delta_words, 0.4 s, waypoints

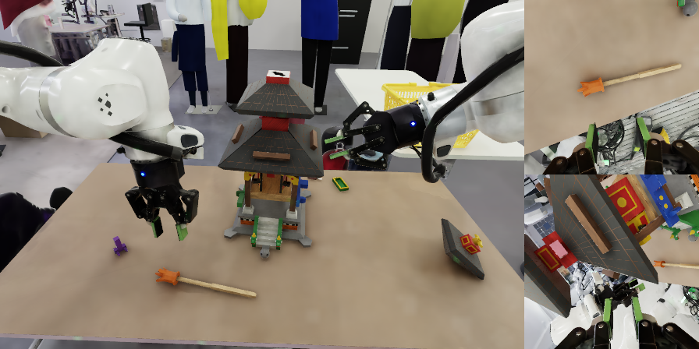R 151 288 509, -88 46 15, 31 78 -54, 25. L -172 425 402, 8 98 -18, 97 -12 -21, 50. Camera 577, 1 57 82, 100 -2 0

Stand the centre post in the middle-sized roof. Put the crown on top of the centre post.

R left 68 down 7 near 46 tipnear 15 cw 6 tipright 17 close 1 L left 9 down 27 near 5 tipnear 4 ccw 25 tipright 1 open 1
